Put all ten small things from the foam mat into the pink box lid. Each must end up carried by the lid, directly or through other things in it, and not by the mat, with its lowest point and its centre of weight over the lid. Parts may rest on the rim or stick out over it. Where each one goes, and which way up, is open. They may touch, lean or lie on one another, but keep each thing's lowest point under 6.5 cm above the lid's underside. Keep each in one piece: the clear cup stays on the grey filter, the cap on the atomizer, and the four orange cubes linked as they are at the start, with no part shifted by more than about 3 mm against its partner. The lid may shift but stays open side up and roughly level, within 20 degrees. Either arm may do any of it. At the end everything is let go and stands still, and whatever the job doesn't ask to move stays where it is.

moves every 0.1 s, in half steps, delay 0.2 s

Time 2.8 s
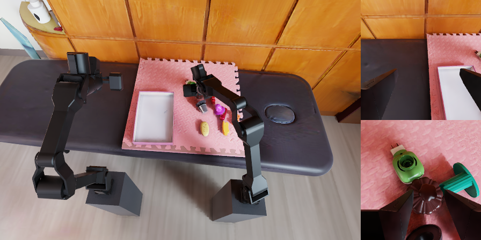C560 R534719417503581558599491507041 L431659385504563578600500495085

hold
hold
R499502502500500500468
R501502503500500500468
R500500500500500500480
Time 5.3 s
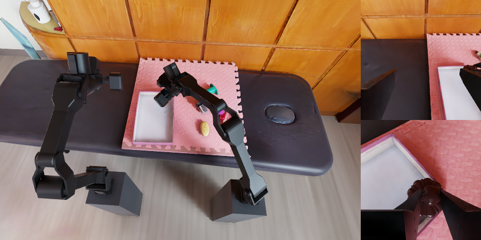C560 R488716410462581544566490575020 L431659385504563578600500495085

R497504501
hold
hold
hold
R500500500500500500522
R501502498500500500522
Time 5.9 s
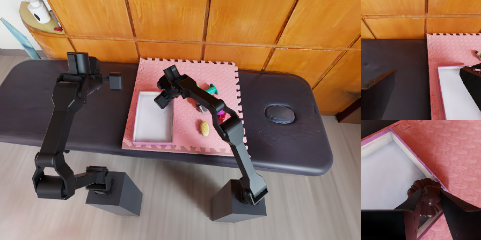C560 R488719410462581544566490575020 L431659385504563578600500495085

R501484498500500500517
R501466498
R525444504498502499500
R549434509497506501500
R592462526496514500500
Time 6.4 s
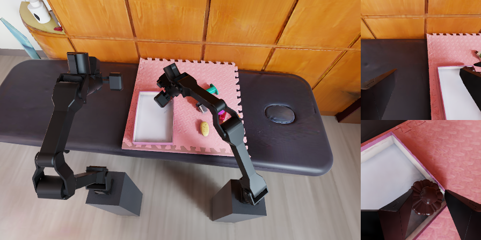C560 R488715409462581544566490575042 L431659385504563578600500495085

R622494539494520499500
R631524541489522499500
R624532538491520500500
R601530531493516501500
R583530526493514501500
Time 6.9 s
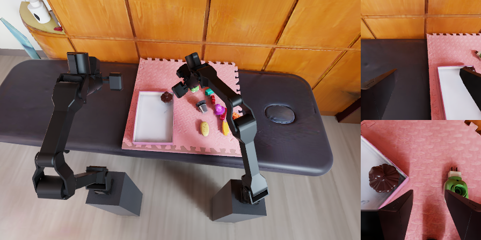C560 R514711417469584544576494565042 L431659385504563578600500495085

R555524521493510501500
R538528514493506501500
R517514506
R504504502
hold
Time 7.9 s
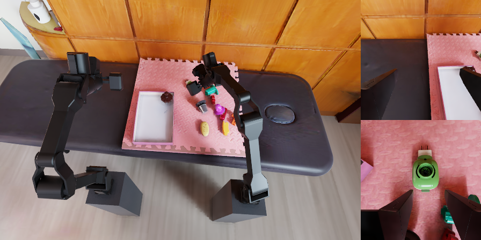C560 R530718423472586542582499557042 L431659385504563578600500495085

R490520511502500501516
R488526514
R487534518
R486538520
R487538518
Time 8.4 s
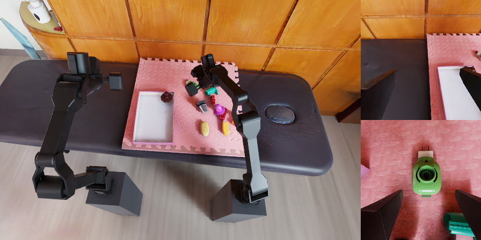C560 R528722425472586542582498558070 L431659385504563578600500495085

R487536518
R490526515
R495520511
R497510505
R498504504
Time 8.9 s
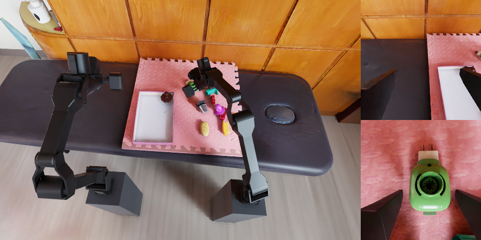C560 R525730429472586542582499558070 L431659385504563578600500495085

R499502502
hold
hold
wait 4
R502502501500500500465
R502502501500500500465
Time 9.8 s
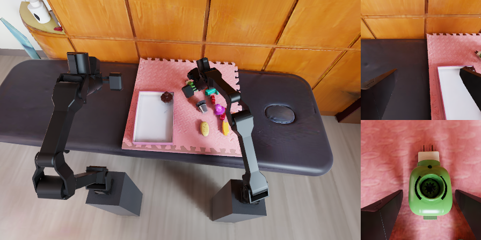C560 R525731429472586542582498558070 L431659385504563578600500495085

R500500500500500500480
R500500500500500500488
R500500500500500500488
R500500500500500500488
R498482499
R498466499
R485442490
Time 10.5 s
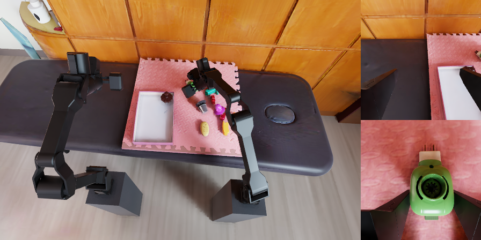C560 R525731429472586542582499558048 L431659385504563578600500495085

R471426483500502500490
R439420465502506501490
R415424451501508503490
R393436437503508504490
R385448431503508504490
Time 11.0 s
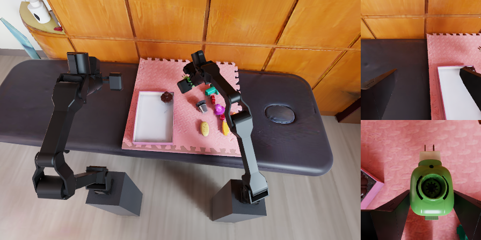C560 R517716425473586543583498556048 L431659385504563578600500495085

R384466433502510505490
R385478435504510506490
R395502443504508506490
R403522447504508506490
R428548461502506505490
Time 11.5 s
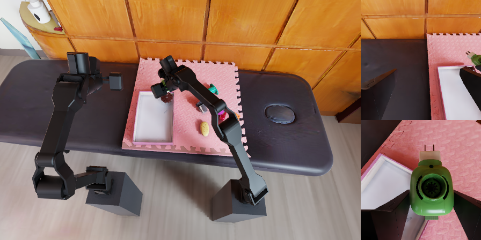C560 R488706408473584548587500549048 L431659385504563578600500495085

R449566472501504503490
R473570487
R486566493
R492556498502502501490
R497548501
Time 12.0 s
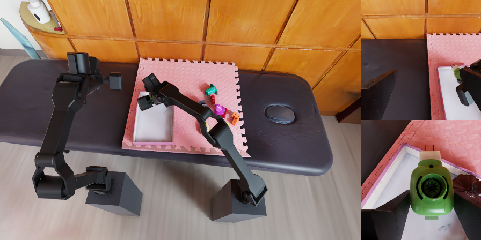C560 R474720400472582550589502546048 L431659385504563578600500495085

R498534499
R498524499
R500512500
R500504500
hold
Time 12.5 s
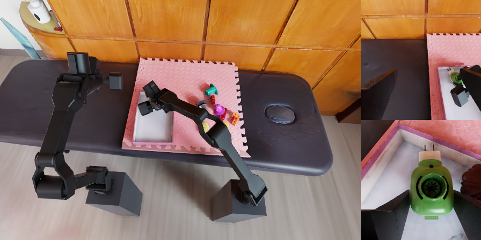C560 R473729400473582551589502545048 L431659385504563578600500495085

hold
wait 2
R500500500500500500514
R500502500500500500514
R503482499500500500511
R504462500
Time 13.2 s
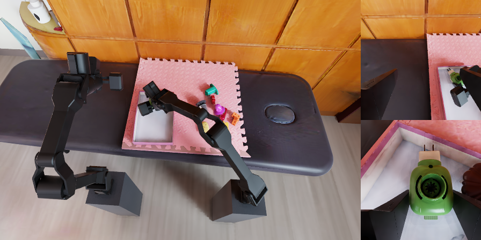C560 R473730400473582551589502545057 L431659385504563578600500495085

R535446488496502498500
R564438476493504496500
R604456458488508492500
R628470450487510491500
R640486445482510491500
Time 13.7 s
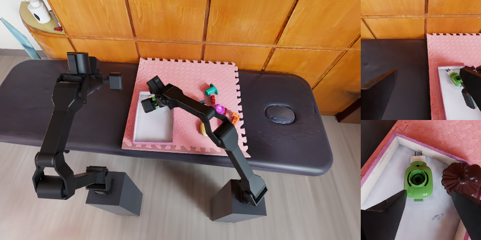C560 R482719397475584549590502543060 L431659385504563578600500495085

R638492444482512491500
R638496444482514491500
R640500445482516491500
R639504442479520492500
R641506443479522494500
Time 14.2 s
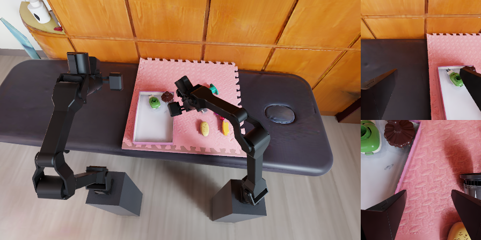C560 R516714384487591539595500532060 L431659385504563578600500495085

R635506445476524495500
R631508445476526495500
R609508452478524495500
R592510459480522499500
R564510471482516500500
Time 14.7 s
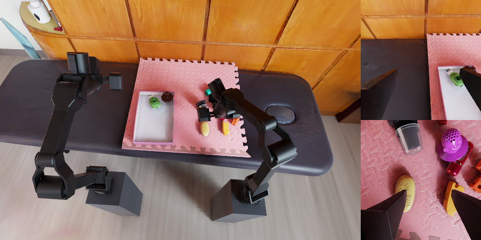C560 R550715371498597522599499512060 L431659385504563578600500495085

R547512479482512500500
R521508490489504499500
R506504496
hold
hold
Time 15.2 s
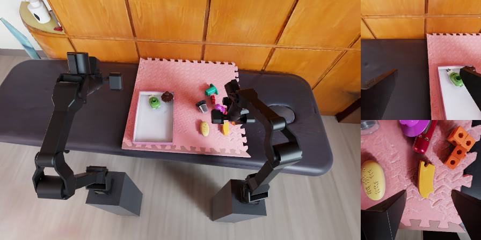C560 R563716365501599510600499502060 L431659385504563578600500495085

hold
hold
R499520502500500500483
R496538503500500500483
R498552504500500500493
R498554504500500500509
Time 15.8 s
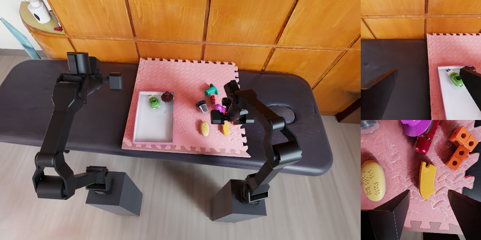C560 R563719365501599510600499502042 L431659385504563578600500495085

R501550503
R501542503
R501530503
R501522503
R500512500
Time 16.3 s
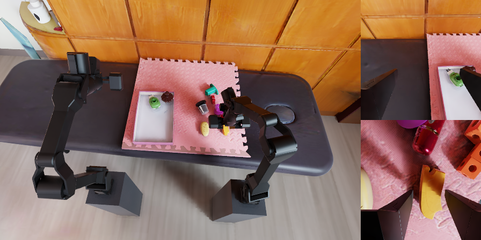C560 R563730366500599510600499502043 L431659385504563578600500495085

R501506498
hold
hold
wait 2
R498502499500500500467
R500502500500500500466
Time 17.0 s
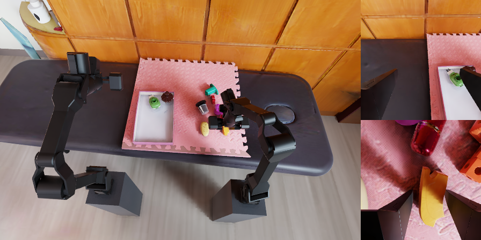C560 R563732366501599510600499502043 L431659385504563578600500495085

R500502500500500500480
R500502500500500500485
R500500500500500500485
R500500500500500500485
R496484498
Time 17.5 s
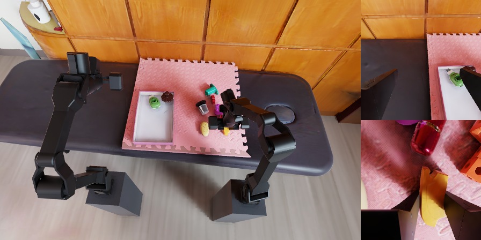C560 R563733366501599510600499502025 L431659385504563578600500495085

R494466499
R468452497500492500490
R440450495502486501490
R404456490502478501490
R383462488502474501490
R366470486502472501490
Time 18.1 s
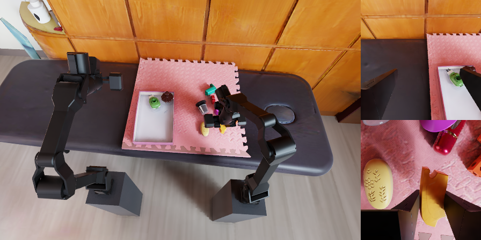C560 R554724365500599510600499509025 L431659385504563578600500495085

R360476485502472501490
R355482485504476502490
R356486484503478504490
R360490485503482504490
R366496486501484503490
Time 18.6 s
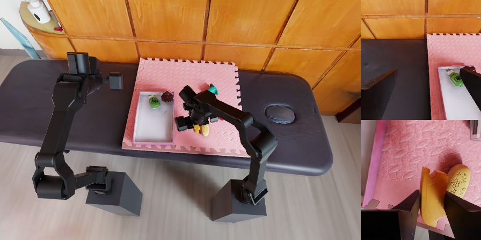C560 R520718362496599512595500532025 L431659385504563578600500495085

R377502487501488503490
R386504487502490501490
R400510490502494501490
R411516491502496501490
R429528494
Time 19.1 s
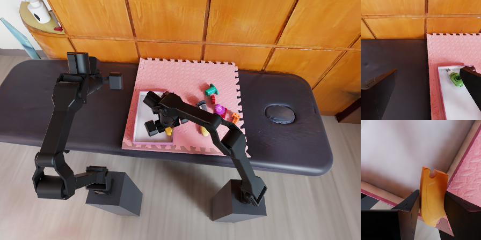C560 R488718358493599512590501543025 L431659385504563578600500495085

R442534495501498503490
R465540498
R480540499
R491532500
R496524500
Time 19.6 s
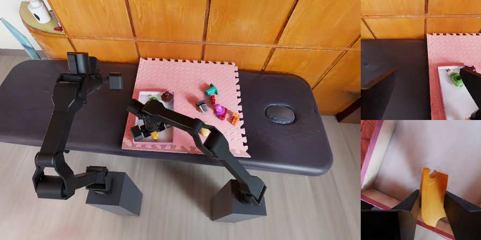C560 R474727357492599512589502545025 L431659385504563578600500495085

R500512500
hold
hold
hold
hold
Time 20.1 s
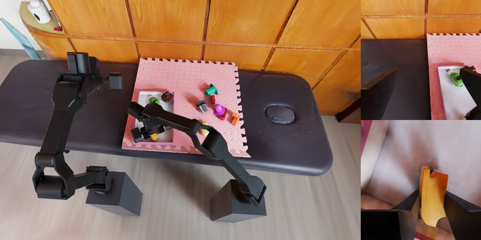C560 R473731357492599512589502545025 L431659385504563578600500495085

R500500500500498500522
R500502500500498500522
R502484501500500500518
R504466502
R521444511504500502500
R542434519504500504500
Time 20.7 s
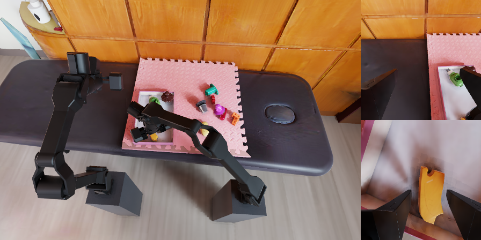C560 R473729357492599512589502545046 L431659385504563578600500495085

R582446537510502507500
R607460549515504510500
R622480557518506509500
R622484559521506508500
R625492558523506507500
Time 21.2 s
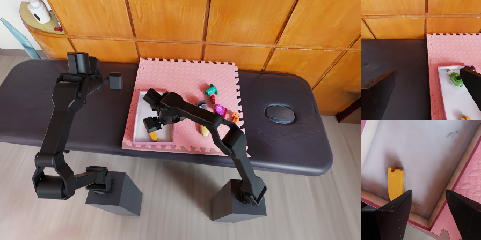C560 R491716365486597520590504543045 L431659385504563578600500495085

R626496561526508506500
R621502558526508502500
R613502555527506500500
R596502546526502497500
R580504540524502496500
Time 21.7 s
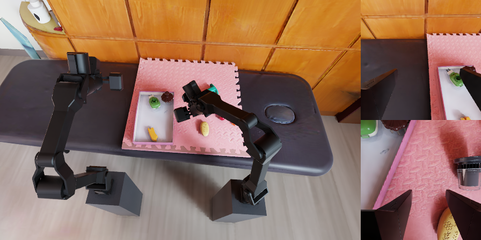C560 R522714380484590541593500537045 L431659385504563578600500495085

R551508528521496497500
R535510520520494496500
R513508509511494496500
R505502503
hold
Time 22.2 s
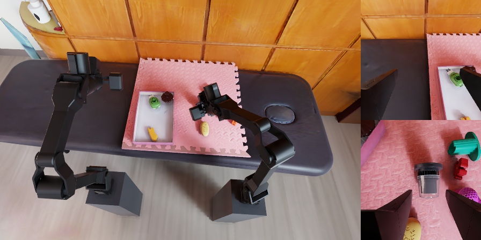C560 R537716388485581557592491538045 L431659385504563578600500495085

hold
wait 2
R497514514500498500517
R495528527500494500517
R494542535500494500508
R491544536
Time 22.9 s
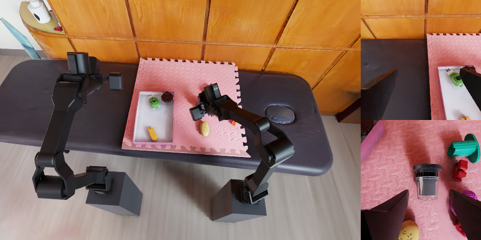C560 R537717389485581557592490539059 L431659385504563578600500495085

R492542530
R494534526
R495524520
R497518514
R499510506
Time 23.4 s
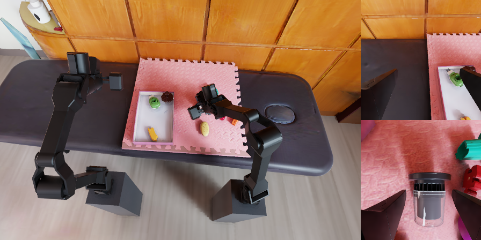C560 R535727396483581556591490541061 L431659385504563578600500495085

R499504502
hold
hold
R499502502500500500495
R499502502500500500495
R499502502500500500492
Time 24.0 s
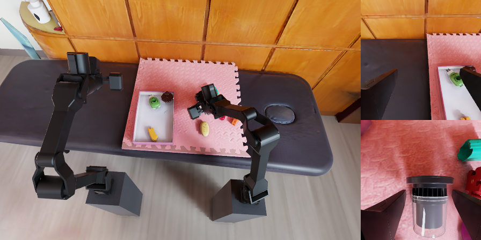C560 R535729398483581557591490541061 L431659385504563578600500495085

R499500502500500500492
R500500500500500500492
R500500500500500500492
R500502500500500500492
R500500500500500500492
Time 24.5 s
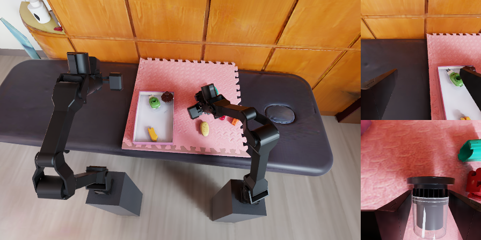C560 R535729398483581557591490541044 L431659385504563578600500495085

R500500500500500500492
R500500500500500500495
R494484499500498500495
R487468498500496500506
R460456495500486500500
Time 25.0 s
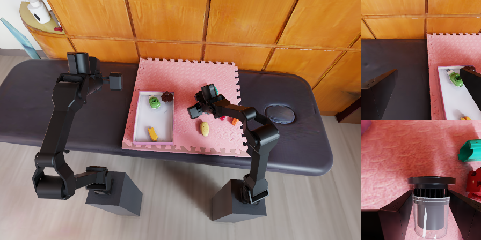C560 R535729398483581556591490541042 L431659385504563578600500495085

R435456492500476500500
R401456488502464501500
R381458487504458500500
R364462485504456500500
R358466485504456502500
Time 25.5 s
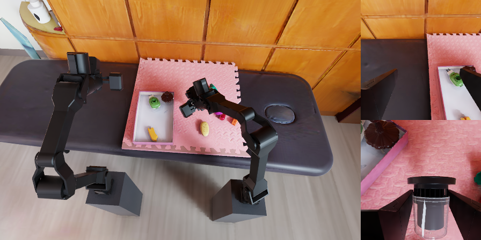C560 R519719396473581553581490558042 L431659385504563578600500495085

R360472484504456502500
R364480485504458502500
R377490487504462502500
R386496487504466502500
R401510488502472501500
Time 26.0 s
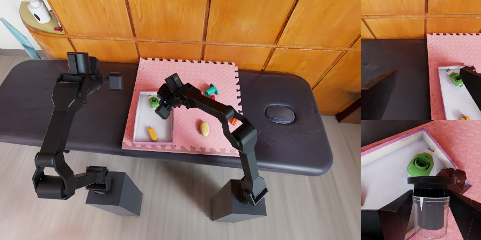C560 R485713392454579541554489583042 L431659385504563578600500495085

R412518492502476501500
R433534495502482501500
R453546496502488501500
R476546499502494501500
R487544500
